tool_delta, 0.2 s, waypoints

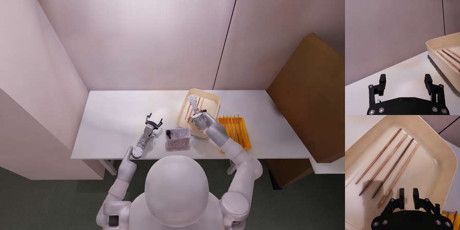R 186 1083 721, 14 68 72, 89 -40 21, 16. L -106 1068 666, 39 -8 92, 90 26 -36, 69. Camera 1206, 0 84 54, 100 0 0

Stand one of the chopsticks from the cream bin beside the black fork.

R494489508502491517499
